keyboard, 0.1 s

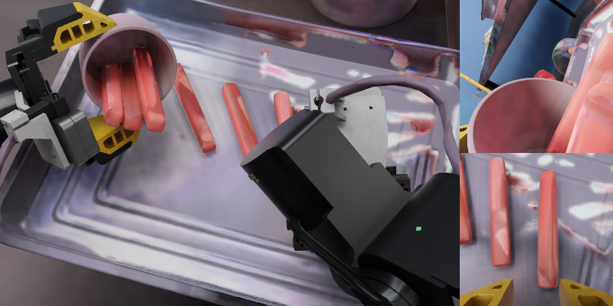R 66 541 259, 0 77 63, 100 -2 2, 30. L -133 483 360, 91 1 41, 21 85 -48, 84. Camera 845, -5 87 49, 100 6 0

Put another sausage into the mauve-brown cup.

R> d2 f3 s1 L> x10
